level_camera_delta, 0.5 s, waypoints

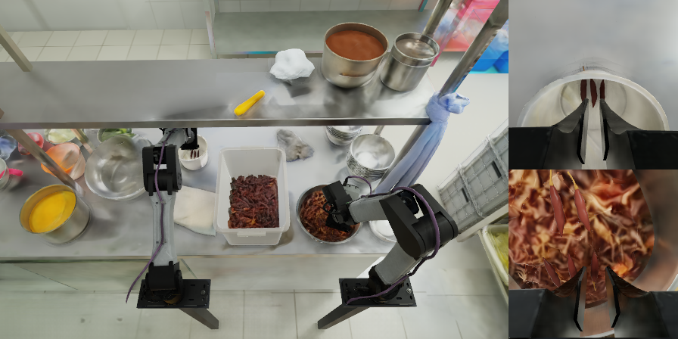R 274 1013 410, 16 91 39, 93 -1 -36, 23. L -278 1028 771, 1 84 54, 100 -1 1, 14. Camera 1087, -1 84 54, 100 2 0

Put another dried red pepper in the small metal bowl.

R499501500501500500501 L500491494499500501501
